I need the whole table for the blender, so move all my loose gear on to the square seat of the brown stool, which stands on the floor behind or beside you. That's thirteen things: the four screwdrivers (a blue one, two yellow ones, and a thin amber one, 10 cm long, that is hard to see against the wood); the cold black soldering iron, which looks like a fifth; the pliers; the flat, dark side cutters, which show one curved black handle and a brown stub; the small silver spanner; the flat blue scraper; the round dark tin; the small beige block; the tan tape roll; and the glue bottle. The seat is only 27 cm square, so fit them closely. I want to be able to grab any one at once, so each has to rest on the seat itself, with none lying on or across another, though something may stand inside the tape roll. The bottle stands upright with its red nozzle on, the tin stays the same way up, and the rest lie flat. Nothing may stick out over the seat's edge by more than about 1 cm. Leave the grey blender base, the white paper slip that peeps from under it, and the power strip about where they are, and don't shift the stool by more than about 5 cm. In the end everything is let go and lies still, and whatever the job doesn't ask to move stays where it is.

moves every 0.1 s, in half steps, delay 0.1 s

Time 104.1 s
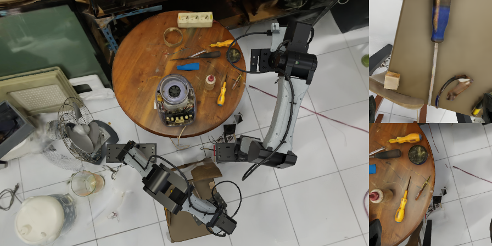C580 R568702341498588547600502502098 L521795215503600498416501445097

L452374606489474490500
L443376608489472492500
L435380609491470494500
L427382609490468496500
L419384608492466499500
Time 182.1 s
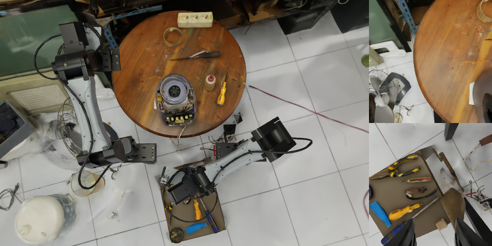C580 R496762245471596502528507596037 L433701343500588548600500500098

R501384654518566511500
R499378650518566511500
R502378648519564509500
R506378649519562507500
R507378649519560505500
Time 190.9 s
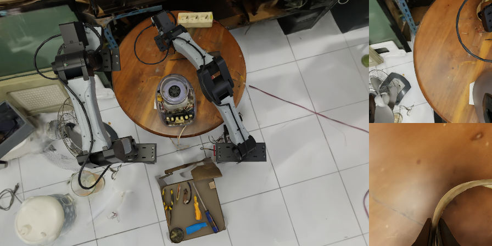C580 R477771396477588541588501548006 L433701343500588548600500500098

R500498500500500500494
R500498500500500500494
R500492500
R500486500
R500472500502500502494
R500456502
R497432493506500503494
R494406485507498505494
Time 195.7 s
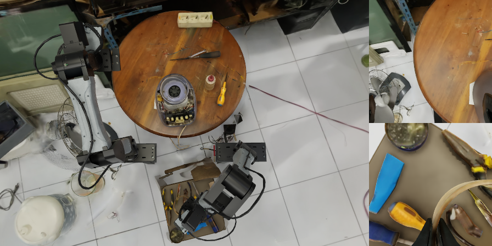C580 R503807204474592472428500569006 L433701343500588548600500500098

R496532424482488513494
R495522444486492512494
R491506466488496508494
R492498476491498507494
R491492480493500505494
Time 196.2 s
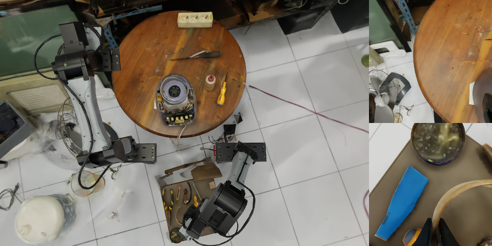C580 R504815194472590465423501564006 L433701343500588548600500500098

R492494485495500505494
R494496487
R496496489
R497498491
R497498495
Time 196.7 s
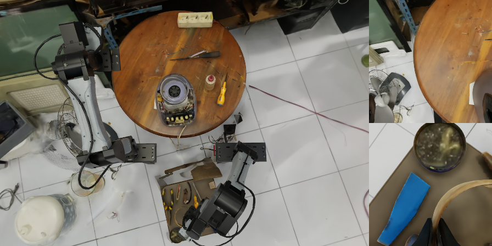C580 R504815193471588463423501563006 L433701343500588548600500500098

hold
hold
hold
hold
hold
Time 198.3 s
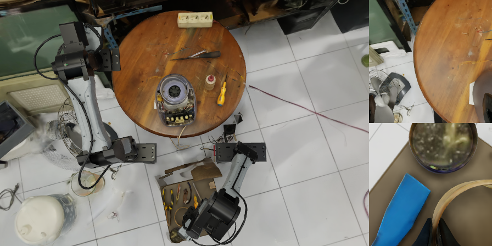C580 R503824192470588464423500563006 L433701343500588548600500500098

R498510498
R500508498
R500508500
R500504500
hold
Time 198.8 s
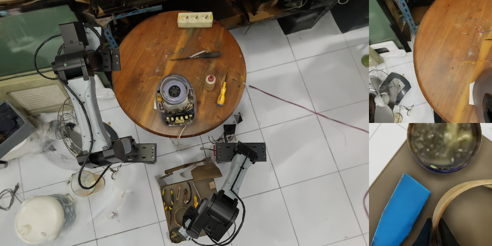C580 R503825192470588463423500563006 L433701343500588548600500500098

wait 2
R502504502
R502504502
R502502502
R504504503
R502502502
R504502503
R504502503500498498515
R504502503500498498515
R504502503500498498512
hold
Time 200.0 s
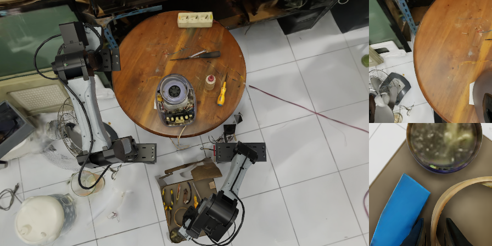C580 R503826192470588463423500563019 L433701343500588548600500500098

R500496498
R500496500
R497488495498500500500
R495480491496500501500
R494468489
R492456487
R490434486493500503500
R488420488493500503500
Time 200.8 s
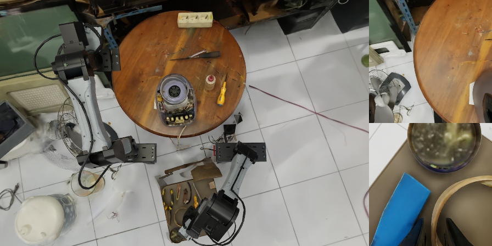C580 R503824191470588463423500563020 L433701343500588548600500500098

R480406521498508502532
R469398550500516500532
R461390597505526495540
R457388625507534493524
R470392645510538489512
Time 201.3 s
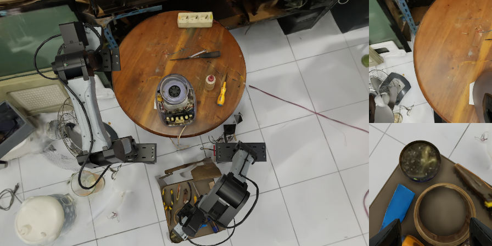C580 R497805198465586463429501570068 L433701343500588548600500500098

R485400652513538486500
R506408657515540480500
R520414661516540476500
R539418665514542474500
R554422665515544470500
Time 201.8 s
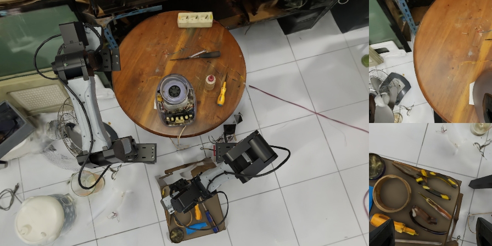C580 R489780226457587476453501588074 L433701343500588548600500500098

R573424660514546466500
R583424656512548464500
R589414645508552463500
R593406637506554464500
R602406629502560462500
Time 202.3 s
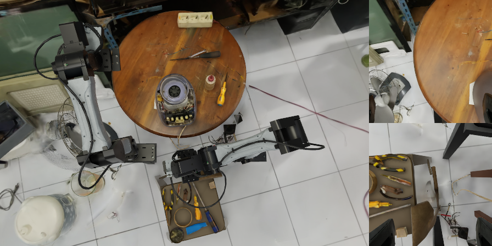C580 R496762257462592494487501599074 L433701343500588548600500500098

R611410626499564459500
R615412623493572458500
R614412618490578460500
R609422613486582465500
R600436608481582466500
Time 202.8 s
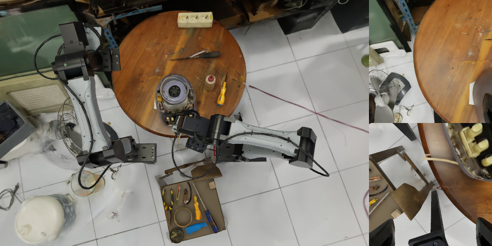C580 R509742287478597508539501592074 L433701343500588548600500500098

R597454610478582472500
R593462611478582476500
R584472617479572482500
R573480624480562488500
R539494628483540493500
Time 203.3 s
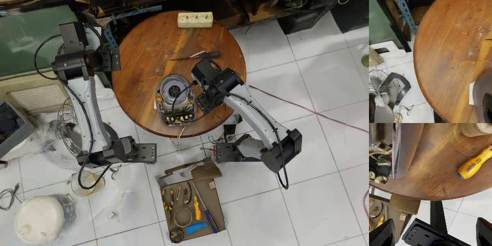C580 R525734316497600505586500551074 L433701343500588548600500500098

R513504630488522496500
R490518608492504499500
R482530586
R489530551
R493528527
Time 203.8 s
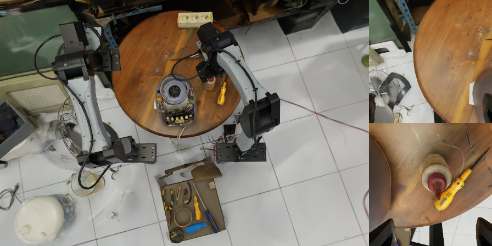C580 R526740341500600498593500537074 L433701343500588548600500500098

R498512512
R502504500
R505502495
R506502491
R508502489494498499500
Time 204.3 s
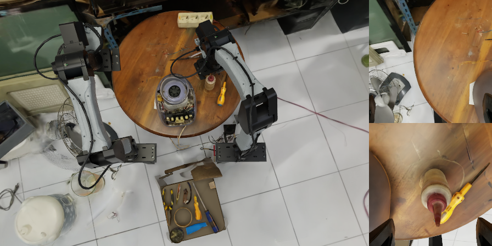C580 R525742345499600501592500538074 L433701343500588548600500500098

R508502487494498497500
R508502487494498497500
R506500489494500497500
R506500491
R503498492
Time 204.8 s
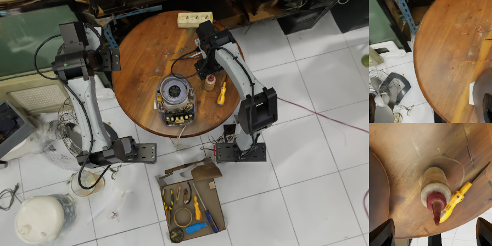C580 R525743344499600500592501539074 L433701343500588548600500500098

R503498496
hold
hold
hold
hold
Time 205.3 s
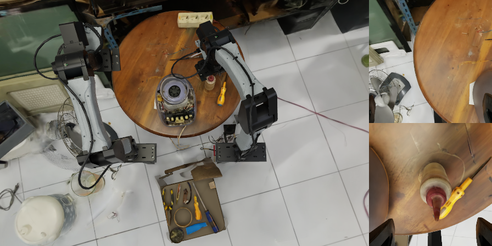C580 R526743343500600499592501539074 L433701343500588548600500500098

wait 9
R500518502
R500536502
R502556502
R502564502
R501550506
R498544510
R497538508
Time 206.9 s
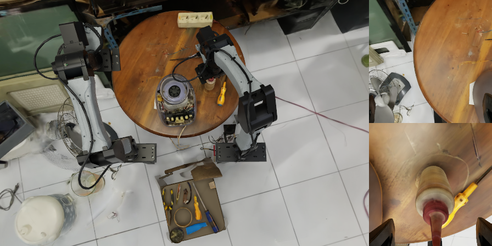C580 R526750343500600497592501538074 L433701343500588548600500500098

R497540504
R498538502
R500530502
R500526500
R500526500
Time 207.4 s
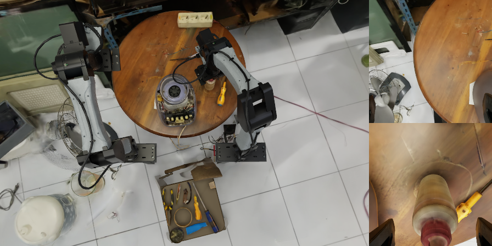C580 R526755344500600499592501538074 L433701343500588548600500500098

R500530498
R501528496
R501526496
R501520496
R501516496
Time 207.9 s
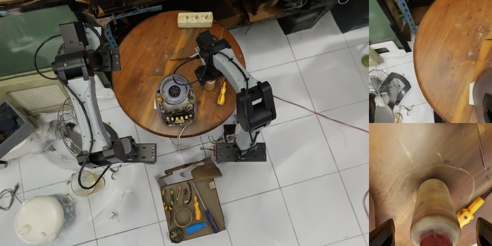C580 R526758344500600499592501538074 L433701343500588548600500500098

R501514496
R501514494
R501514494
R501510494
R500506498
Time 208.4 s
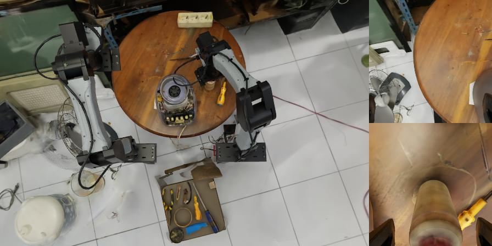C580 R526760344500600499592501538074 L433701343500588548600500500098

hold
hold
hold
hold
R500500498500498500460
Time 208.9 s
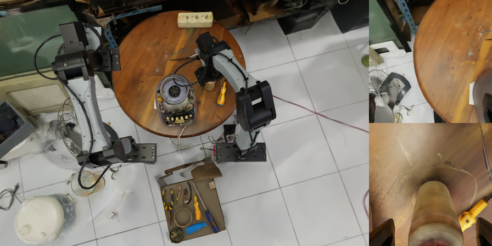C580 R526760344500600499592501538074 L433701343500588548600500500098

R500500498500498500460
R500498500500498500471
R500498500500498500486
R500498500500500500487
R500498500500500500487
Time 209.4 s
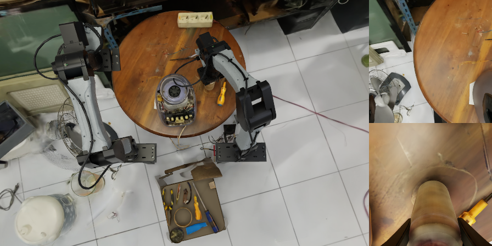C580 R526760344500600499592501539040 L433701343500588548600500500098

R500494500
R500488500
R500480500
R500470500
R500446500502500502490
R498424502
R502396490506500503490
R508376475508500503490
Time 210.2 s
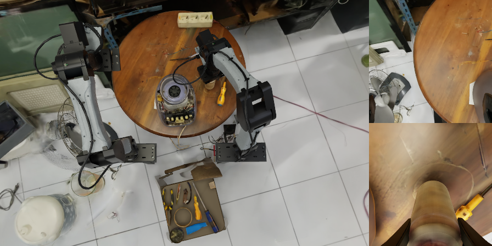C580 R526756344500600498592501539040 L433701343500588548600500500098

R517376436508498503490
R522384406506494503490
R515406365502482502490
R499428336496468499490
R482454318492450497490
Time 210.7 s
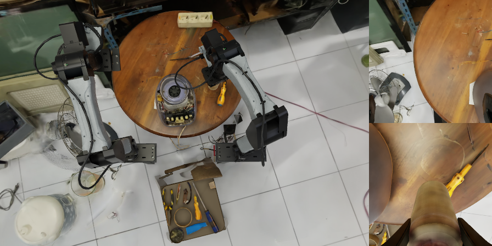C580 R528735332497600505590501544040 L433701343500588548600500500098

R471464321493438495490
R465490332493426495490
R463508344495420495490
R461540358495418493490
R457560367497416493490
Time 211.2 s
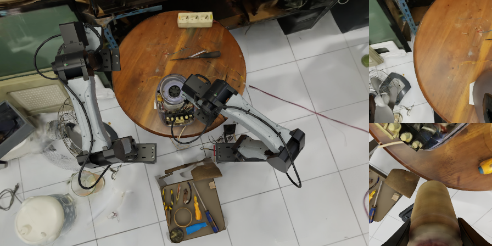C580 R519732297499600500557501582040 L433701343500588548600500500098

R452578376498418498490
R444586383501420506490
R440590385500424510490
R437596382500426512490
R439598378500430514490
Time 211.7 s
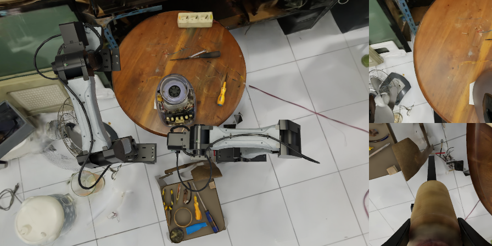C580 R513750270507600499499501600040 L433701343500588548600500500098

R442598373497434516490
R445596369495440515490
R446594363493444515490
R447592357493448515490
R452590352491450515490
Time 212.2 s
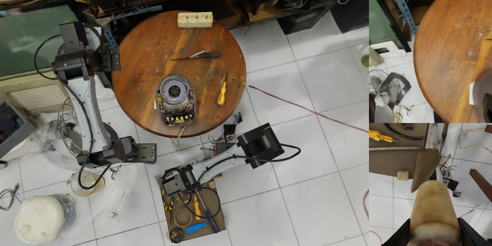C580 R507772245508600503454501589040 L433701343500588548600500500098

R448584347489456514490
R438576338487462516490
R436568337487468516490
R442566340488472512490
R451558366490478511490
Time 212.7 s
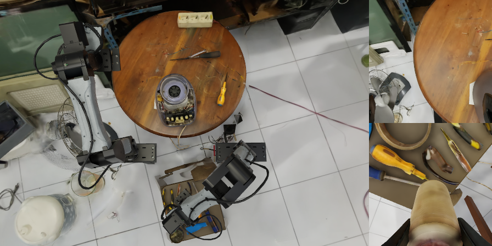C580 R502792217505600504429501571040 L433701343500588548600500500098

R458552390493484507490
R470538426495492505490
R478528450495494503490
R489514472
R493504479
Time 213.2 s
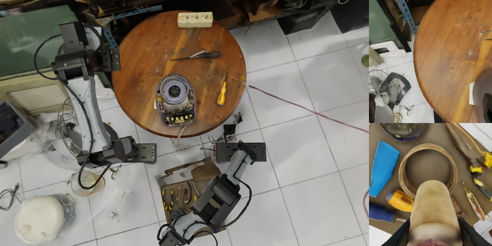C580 R496803201503600502424501564040 L433701343500588548600500500098

R493498481
R493496481
R493496481
R495496483
R496498485
R497498491
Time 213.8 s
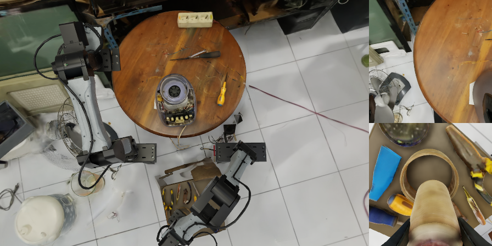C580 R495803200502600501423501564040 L433701343500588548600500500098

hold
hold
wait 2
R504518503
R506532503
R506536503
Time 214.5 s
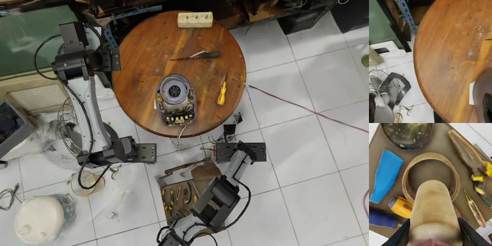C580 R495804199501600500423501563040 L433701343500588548600500500098

R508536503
R508530503
R507526505
R507524507
R509524508
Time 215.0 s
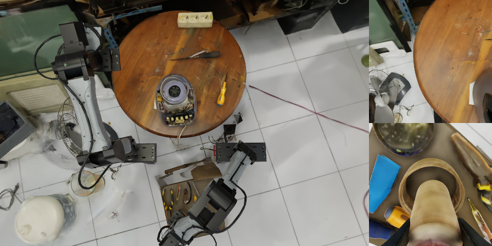C580 R495809198501600500423501563040 L433701343500588548600500500098

R509520510
R509520510
R509518510
R509518510
R511516510
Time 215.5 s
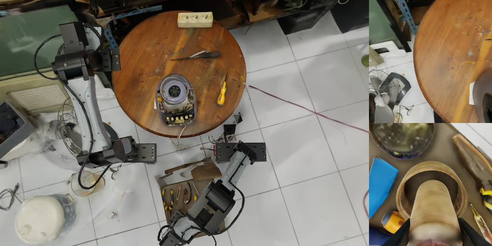C580 R494812198501600500423501563040 L433701343500588548600500500098

R509512510
R509510510
R511508510
R511508510
R511506510
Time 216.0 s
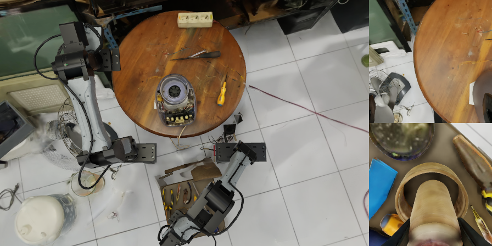C580 R494813198500600500423501563040 L433701343500588548600500500098

R510506512
R511506510
R507504507
hold
hold
hold
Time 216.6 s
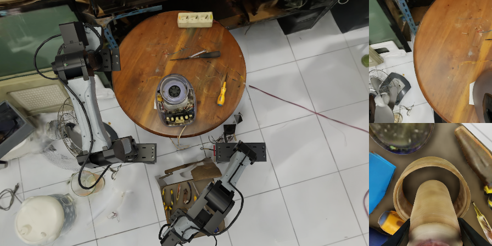C580 R496814199501600501423501563040 L433701343500588548600500500098

R500500500500502500524
R502500500500502500524
R500500500500502500518
hold
hold
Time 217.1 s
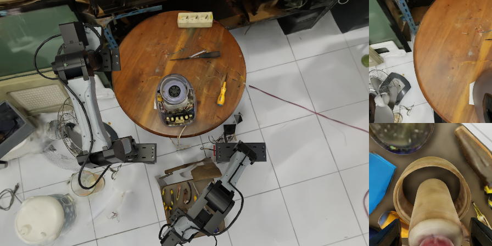C580 R496814199501600501423501563062 L433701343500588548600500500098

hold
R498490498
R497482495498500502500
R495470493
R493456493
R493430491497500504500
R490402488495500505500
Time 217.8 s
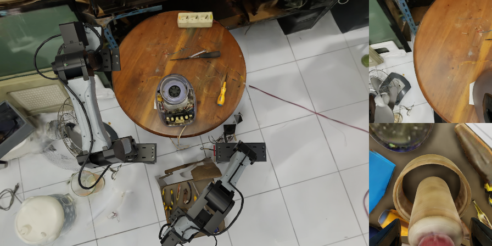C580 R496813200502600501423501564063 L433701343500588548600500500098

R488366486493500507500
R491346490495500505500
R498342510497502504492
R502344527498504502492
R509350568500516502484
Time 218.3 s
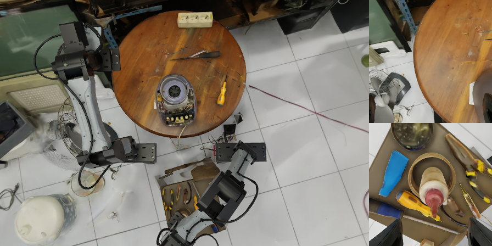C580 R495791198499600498423501564058 L433701343500588548600500500098

R515356602500528500488
R521376643500552498494
R525396664503568496500
R532416670501584494500
R537424668501592494500
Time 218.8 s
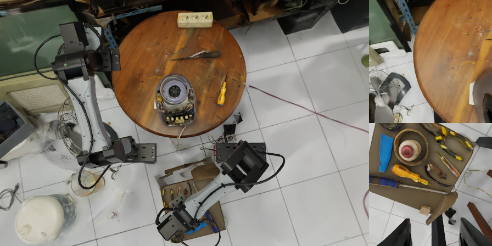C580 R497767219496600496443501582044 L433701343500588548600500500098

R543428667501600496500
R546428664498604498500
R552428661498606498500
R555426659498608498500
R561426654499606496500
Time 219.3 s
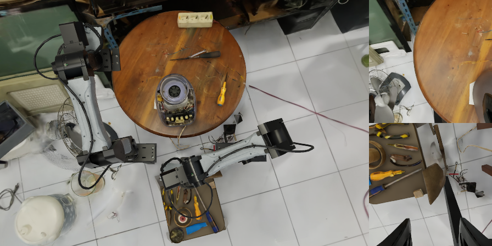C580 R502753253493600497507503600044 L433701343500588548600500500098

R568426649499606496500
R568426639499602496500
R565424633500600500500
R566436627500594500500
R569450623500592500500
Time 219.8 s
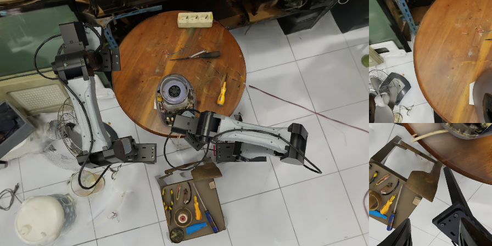C580 R512741284493600501573504568044 L433701343500588548600500500098

R571474623500588500500
R568494627500586500500
R567526631498580498500
R562546636500574500500
R556562635502562500500
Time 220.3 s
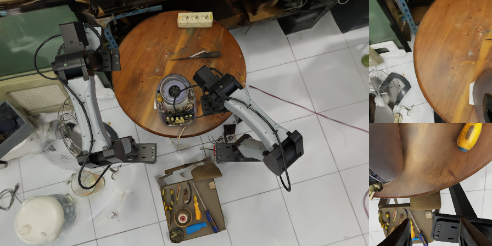C580 R528741310499600500599501511044 L433701343500588548600500500098

R557574629504554501500
R549574608504542501500
R544568590506532501500
R528550565508520501500
R518538548508512501500
